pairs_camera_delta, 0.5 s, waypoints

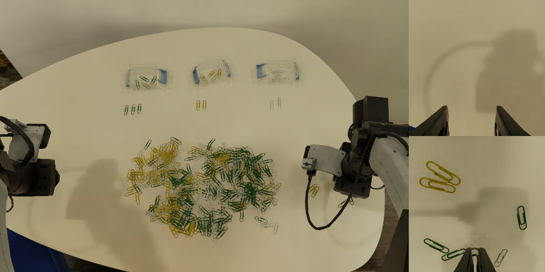R 299 96 840, 6 36 93, 28 -90 33, 6. L -319 84 780, 5 12 99, 100 0 -5, 39. Camera 853, -4 -44 -90

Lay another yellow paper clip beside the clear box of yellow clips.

R: position x=+0 y=-8 z=-7 rotation rx=+1.5 ry=+0.3 rz=-0.2 grip=-2 | L: position x=+0 y=+0 z=+0 rotation rx=+0.0 ry=-0.1 rz=+0.0 grip=+1
